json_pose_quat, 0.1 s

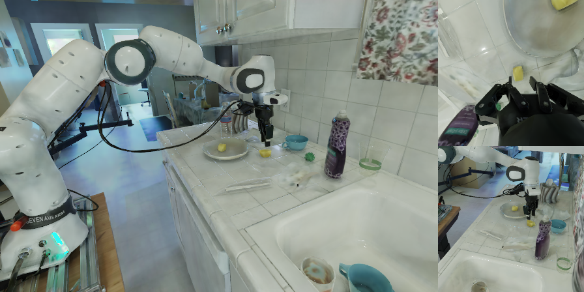R 775 -66 277, 6 -4 -100, 45 89 -1, 52. Camera 165 -692 630, 47 79 -39, 84 -53 -6
{"arm": {"position": [0.775, -0.066, 0.277], "rotation": [0.031, 0.231, 0.972, -0.012], "gripper": 0.052}}

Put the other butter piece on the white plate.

{"arm": {"position": [0.774, -0.067, 0.269], "rotation": [0.032, 0.236, 0.971, -0.009]}}
